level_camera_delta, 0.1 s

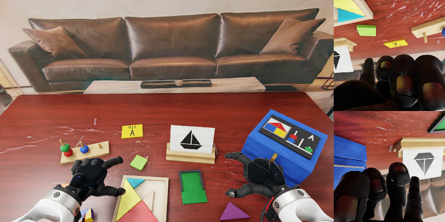R 201 531 260, -66 74 11, -27 -10 -96, 96, tips -93 -91 153, -74 -218 169, -30 -151 102, -14 -149 95, -3 -130 70. L -160 531 267, 54 81 23, -16 -17 97, 70, tips -57 113 204, -33 194 198, -1 133 118, 2 131 100, 14 126 84. Camera 616, 0 68 73, 100 0 0

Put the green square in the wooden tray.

L507506525499512513501
